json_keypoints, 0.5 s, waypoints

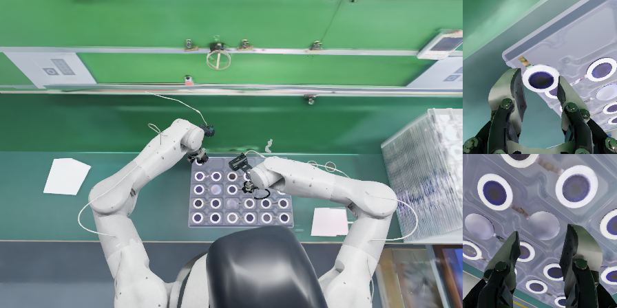R 386 -40 49, 10 19 -98, 58 -81 -10, 46. L 501 168 51, 0 -9 -100, -49 -87 7, 36. Camera 70 37 1108, 40 0 -92, 0 -100 0
{"right": {"points": [373.8, -63.2, 166.0, 366.9, -14.0, 51.9, 405.2, -66.8, 45.7]}, "left": {"points": [500.5, 178.2, 170.8, 487.3, 143.3, 53.4, 514.8, 192.2, 49.2]}}

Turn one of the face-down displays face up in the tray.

{"right": {"points": [382.0, -43.5, 156.6, 369.3, -12.0, 36.9, 404.0, -67.9, 36.6]}, "left": {"points": [499.8, 171.9, 164.6, 492.3, 150.8, 44.6, 515.4, 189.8, 44.8]}}
